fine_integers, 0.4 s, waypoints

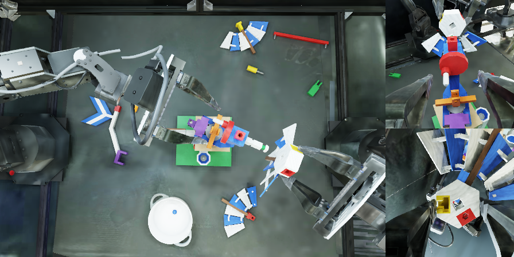R -19 -173 279, 56 72 -41, -80 36 -48, 50. L 50 -22 280, -37 -89 -26, -92 39 -2, 56. Camera 2 -4 694, 9 2 -100, 1 -100 -2
-1876,-17301,27946,-13302,14981,2275,4980,4967,-2188,27974,10459,-16108,8296,5570

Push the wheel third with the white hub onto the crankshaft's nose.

-1673,-16775,27108,-13499,14932,2002,777,4967,-2188,27974,10459,-16108,8296,5596
